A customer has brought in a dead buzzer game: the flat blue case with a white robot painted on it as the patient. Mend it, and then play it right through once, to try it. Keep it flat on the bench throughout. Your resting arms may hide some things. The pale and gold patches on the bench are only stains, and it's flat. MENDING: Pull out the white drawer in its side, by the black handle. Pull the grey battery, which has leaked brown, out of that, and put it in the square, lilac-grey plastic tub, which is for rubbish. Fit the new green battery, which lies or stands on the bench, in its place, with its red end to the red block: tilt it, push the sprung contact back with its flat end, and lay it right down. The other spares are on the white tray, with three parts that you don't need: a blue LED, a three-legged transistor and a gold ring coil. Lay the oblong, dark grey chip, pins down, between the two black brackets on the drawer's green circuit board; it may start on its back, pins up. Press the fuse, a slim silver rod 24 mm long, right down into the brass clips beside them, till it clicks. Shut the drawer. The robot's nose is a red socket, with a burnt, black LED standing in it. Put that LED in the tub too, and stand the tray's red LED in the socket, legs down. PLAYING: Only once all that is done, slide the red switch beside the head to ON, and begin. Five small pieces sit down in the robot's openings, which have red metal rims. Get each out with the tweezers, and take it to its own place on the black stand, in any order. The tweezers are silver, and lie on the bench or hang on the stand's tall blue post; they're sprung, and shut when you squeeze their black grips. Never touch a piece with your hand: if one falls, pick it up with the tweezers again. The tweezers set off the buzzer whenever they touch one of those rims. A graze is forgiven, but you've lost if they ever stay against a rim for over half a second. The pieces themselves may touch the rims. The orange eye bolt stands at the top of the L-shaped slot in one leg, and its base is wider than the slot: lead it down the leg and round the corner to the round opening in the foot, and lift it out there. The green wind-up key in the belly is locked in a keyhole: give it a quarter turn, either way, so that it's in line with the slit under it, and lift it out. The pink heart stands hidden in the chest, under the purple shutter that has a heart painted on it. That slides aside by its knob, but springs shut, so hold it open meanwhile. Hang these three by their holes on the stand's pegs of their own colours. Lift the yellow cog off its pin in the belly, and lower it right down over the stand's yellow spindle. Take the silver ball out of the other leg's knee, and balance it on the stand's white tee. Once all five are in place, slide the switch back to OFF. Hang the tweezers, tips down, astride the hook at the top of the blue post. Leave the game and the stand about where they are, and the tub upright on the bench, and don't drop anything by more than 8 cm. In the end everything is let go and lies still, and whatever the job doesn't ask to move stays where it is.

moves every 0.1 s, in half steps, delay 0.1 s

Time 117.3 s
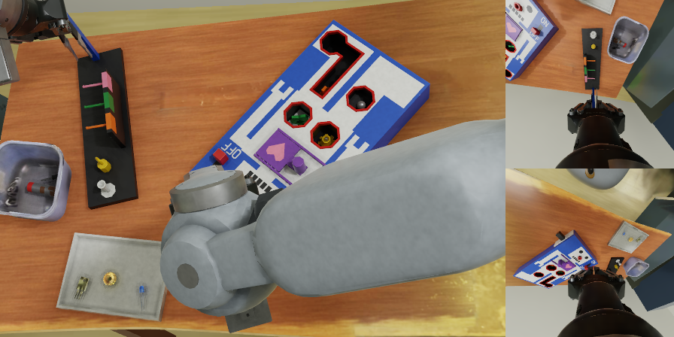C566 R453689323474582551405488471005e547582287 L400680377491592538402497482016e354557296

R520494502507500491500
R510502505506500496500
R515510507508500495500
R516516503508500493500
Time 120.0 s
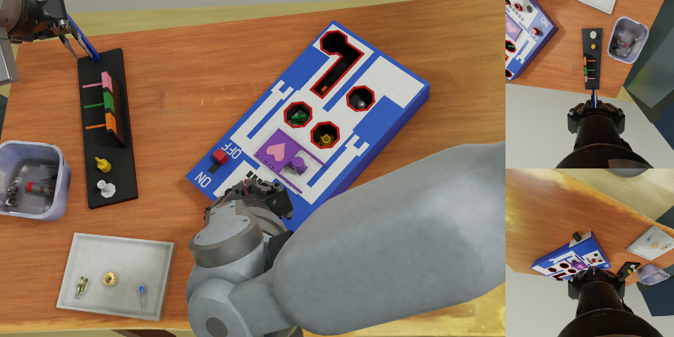C566 R460695325482578560405501470005e545586288 L400680377491592538402497482016e354557296

R498510496
R500512498
R498514498
R498510498
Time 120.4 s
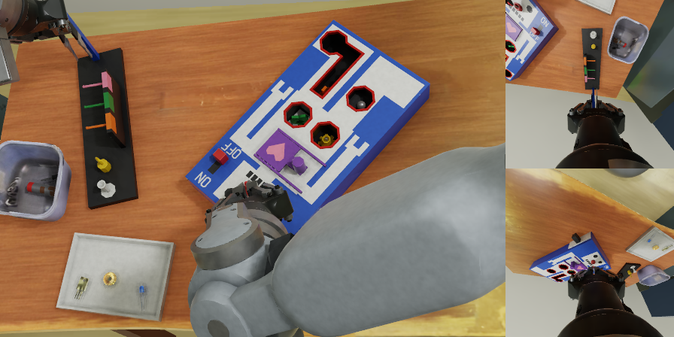C566 R460697325482578560405500470005e545587288 L400680377491592538402497482016e354557296

R500504498
hold
hold
hold
R498502500500500500514
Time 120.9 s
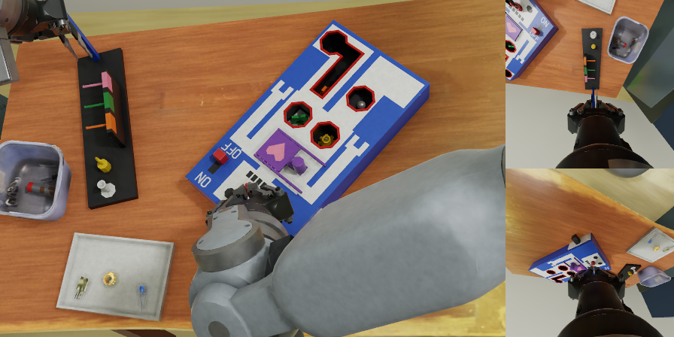C566 R460698325482578560405500470005e544587288 L400680377491592538402497482016e354557296

R498500500500500500507
hold
hold
hold
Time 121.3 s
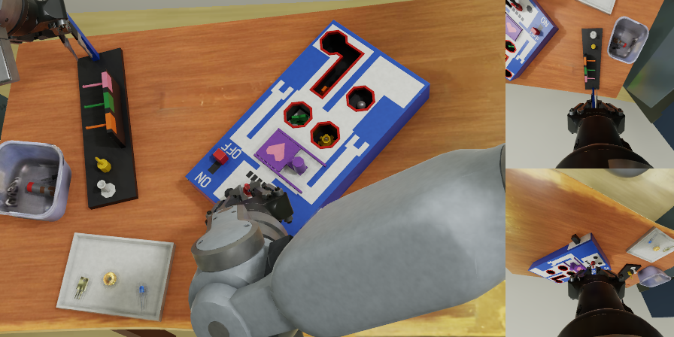C566 R460698325482578560405500470013e545587288 L400680377491592538402497482016e354557296

hold
R502488494
R503476490
R507450485498500504500
R507428485498498506500
R504448496497492518500
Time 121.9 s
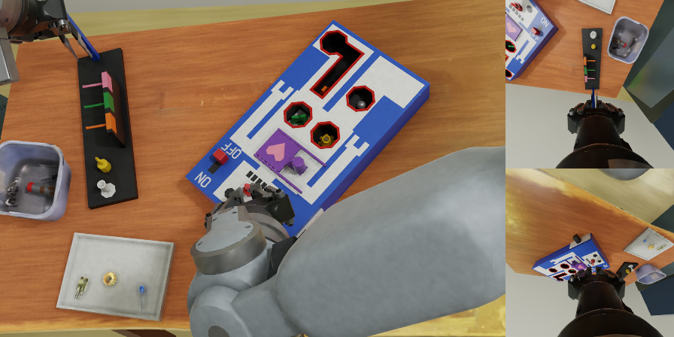C566 R461692322481579559405499470013e548584286 L400680377491592538402497482016e354557296

R502478504494486531500
R521504512486492533500e589502427
R528510520484498531500e575508430
R521506518491502517500
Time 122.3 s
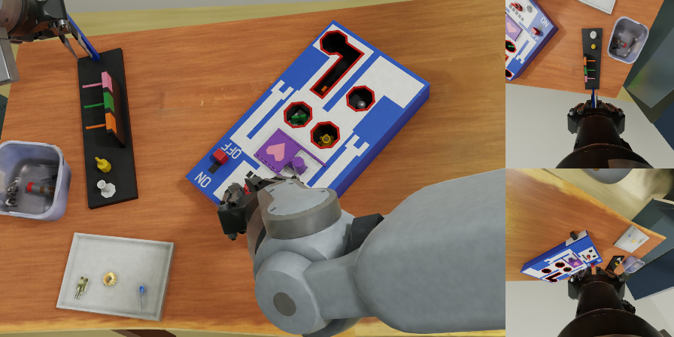C566 R461688323457575550411473463013e563581275 L400680377491592538402497482016e354557296

R515504509476538528500
R500500500457570547500
R500500504454582556500
R498498504454584556500e530582444
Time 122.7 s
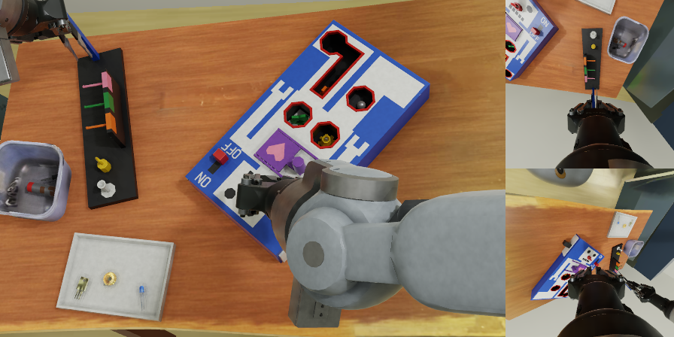C566 R462688323456575549417445511013e569589266 L400680377491592538402497482016e354557296

R502500504454584556500e525586438
R502498504454584558500
R502500504454582556500
R502500504454582556500
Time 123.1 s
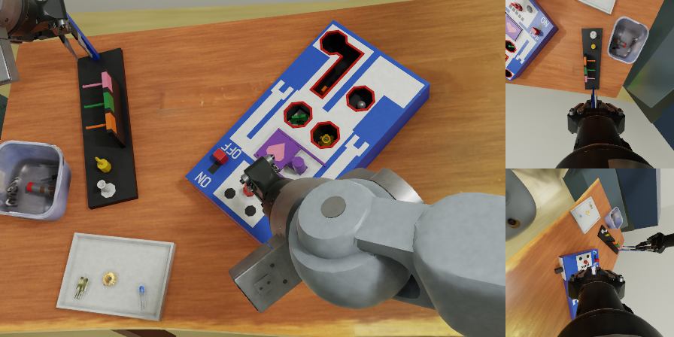C566 R461688323455575550470435570013e573604256 L400680377491592538402497482016e354557296

R502500504454584556500e499590430
R504502502452584556500e501544462
R504500502452584558500
R511500507450588556500
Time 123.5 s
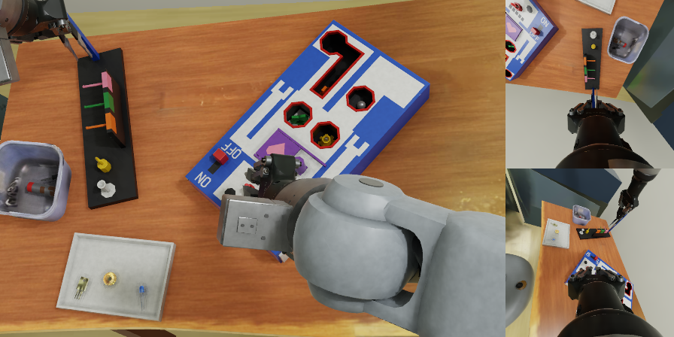C566 R460687323454573550536464586013e573615248 L400680377491592538402497482016e354557296

R517506511457564537500
R517512511469532516500
R515506519484512503500
R511504517488506501500
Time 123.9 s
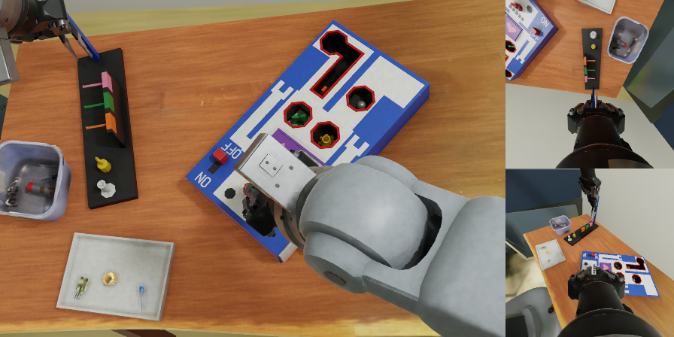C566 R462688325456578545564492576013e573614249 L400680377491592538402497482016e354557296

R507504512494502500500
R509502511490504495500
R509506507481506489500e486420577
R511500519483506487500e476408586
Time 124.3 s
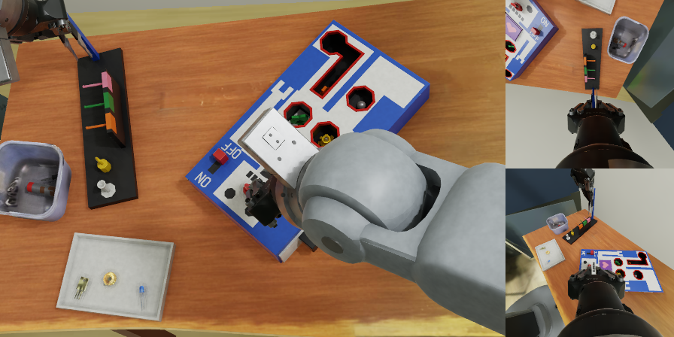C566 R463690325459583538567499574013e572607256 L400680377491592538402497482016e354557296

R511498517493504490500
R509498513
hold
hold
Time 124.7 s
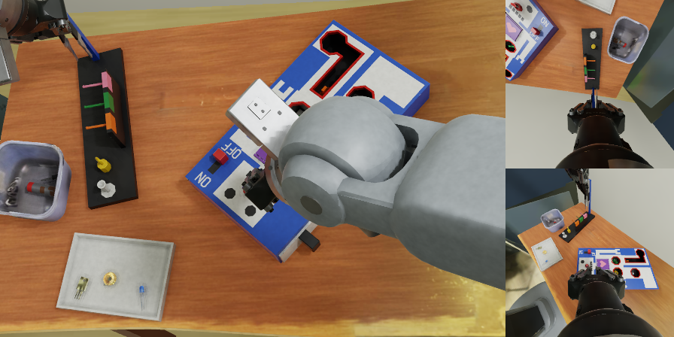C566 R464690327463586536568499573013e569599264 L400680377491592538402497482016e354557296

hold
R482506521500500500488 L500500500500498500518
R463512539500500500488 L500500500500498500518
R454512550500500500493 L500500502500500500513
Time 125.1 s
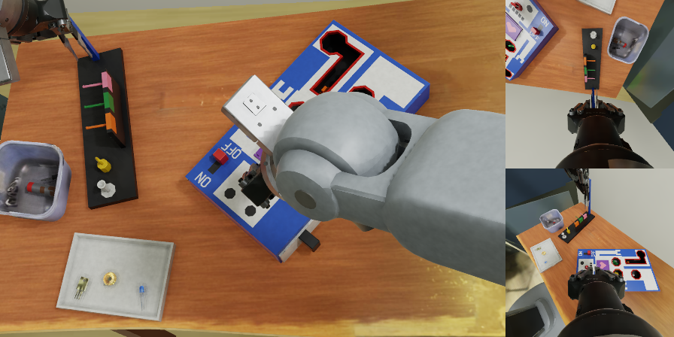C566 R460691331463586535568499573000e566599268 L400680377490592538402497482030e354557296

R456514551e448482558
R463526543e450476556
R473534542
R488540521
